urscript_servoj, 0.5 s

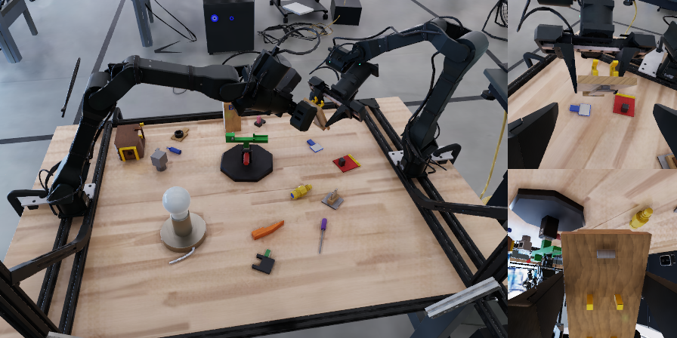R joints -56 85 51 -52 -57 89, 125 -210 149, -42 73 -54, -83 -54 -9, 60. L joints 1 122 107 -18 -24 -16, 77 -135 221, 42 -76 -50, -87 -49 1, 79. Camera -659 95 726, 72 -11 -69, -15 -99 0
servoj([-0.9830, 1.4826, 0.8880, -0.9100, -0.9999, 1.5597]) # right
rq_move(63) # right
servoj([0.0199, 2.1219, 1.8685, -0.3190, -0.4224, -0.2755]) # left
rq_move(3) # left

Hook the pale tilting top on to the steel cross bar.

servoj([-0.9768, 1.4606, 0.8787, -0.9038, -1.0398, 1.6657]) # right
rq_move(196) # right
rq_move(0) # left
